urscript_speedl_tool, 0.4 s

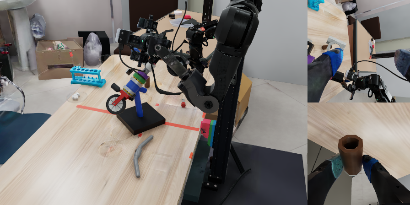R 202 704 1307, 15 99 6, -41 1 91, 25. L -54 422 1043, -35 24 91, 24 -91 33, 69. Camera 776, 0 55 84, 100 0 0

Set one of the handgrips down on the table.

speedl(in_tool([-0.021, 0.010, 0.099, -0.01, -0.19, -0.02]), a=5) # right
rq_move(255) # right
speedl(in_tool([0.000, 0.000, 0.000, 0.00, 0.00, 0.00]), a=5) # left
rq_move(65) # left
